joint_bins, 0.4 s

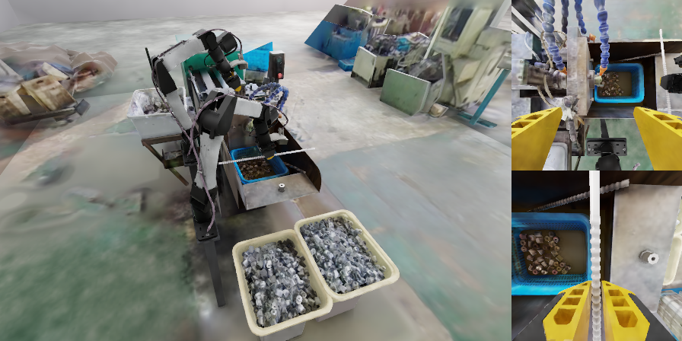R joints 36 110 83 -54 11 34, 337 -24 827, 24 -6 -97, 1 -100 6, 11. L joints 13 76 97 -83 7 12, 272 274 1058, 48 -1 -88, 0 -100 1, 94. Camera 0 -864 1490, 24 73 -64, 95 -31 0

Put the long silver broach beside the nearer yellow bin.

87 94 104 124 118 89 12 128 128 128 128 128 128 255
